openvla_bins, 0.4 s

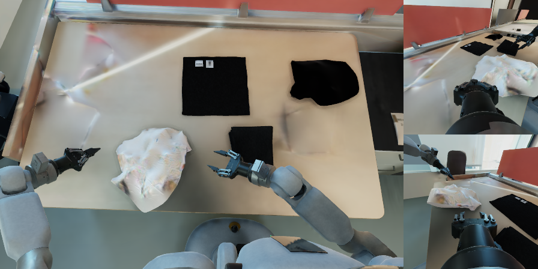R 40 93 1000, -76 -21 61, 46 -84 29, 57. L -395 56 1000, 55 -32 77, 69 69 -21, 0. Camera 1092, 1 -33 -94

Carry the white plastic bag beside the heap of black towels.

113 133 136 126 127 114 142 119 141 136 122 127 137 0
